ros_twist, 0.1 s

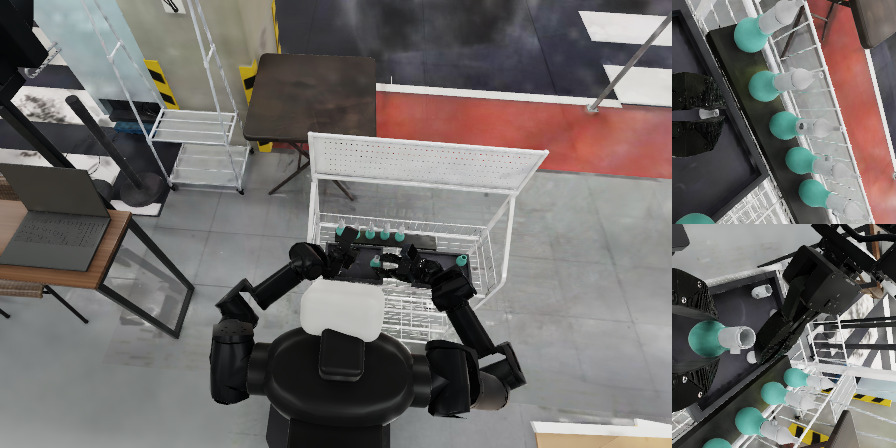R 450 -122 103, 35 73 -59, 90 -43 1, 37. L 523 -42 66, 61 -31 -73, -46 -89 -1, 6. Camera -101 12 1335, 50 2 -87, 7 -100 2

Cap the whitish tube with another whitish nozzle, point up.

right_twist: {linear: {x: 0.000, y: 0.000, z: 0.000}, angular: {x: 0.00, y: 0.00, z: 0.00}}
right_gripper: {position: 0.000}
left_twist: {linear: {x: -0.012, y: 0.008, z: 0.132}, angular: {x: -0.11, y: -0.13, z: -0.26}}
left_gripper: {position: 0.000}
